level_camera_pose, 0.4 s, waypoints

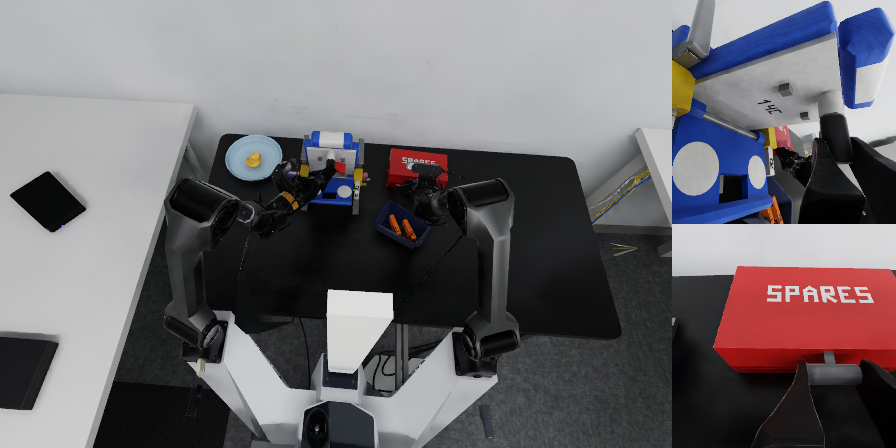R 262 925 622, 12 61 78, 99 -1 -15, 40. L -7 774 552, 68 12 72, 39 -89 -22, 23. Camera 988, 2 89 46, 100 -2 0
R565731405512561578599499485040 L498694388568512572539411478023

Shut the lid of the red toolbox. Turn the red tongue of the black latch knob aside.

R566732405512562577599499485037 L498694388568512572539411478012
